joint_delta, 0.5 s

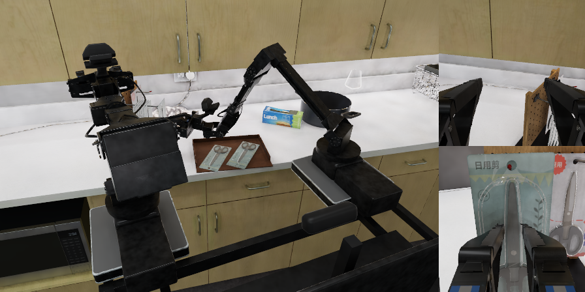R joints 33 52 10 155 70 -169, 474 100 200, 56 82 11, 82 -57 1, 18. L joints 4 -55 68 0 -16 1, 294 312 466, 100 7 5, 7 -100 0, 65. Camera -591 313 747, 79 -32 -53, -37 -93 0

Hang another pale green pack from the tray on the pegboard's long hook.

R505509484503492502494
